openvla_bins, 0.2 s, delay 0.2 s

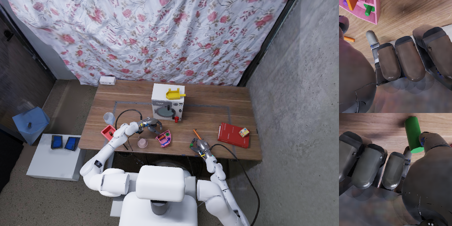R 175 255 1416, -48 27 83, -38 79 -48, 18, tips -59 -148 230, -61 -178 229, -25 -141 141, -5 -144 132, 11 -151 128. L -74 142 1408, 45 70 55, 22 -69 69, 29, tips -70 144 216, -71 185 220, -35 149 125, -21 153 116, -2 162 108. Camera 1383, 2 -52 -86

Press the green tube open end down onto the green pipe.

117 113 116 128 126 124 0 128 128 128 128 128 128 128 128 128 128 128 128 128 128 128 128 128 128 128 128 128 88 128 128 128 128 128 128 128 128 128 128 128 128 128 128 128
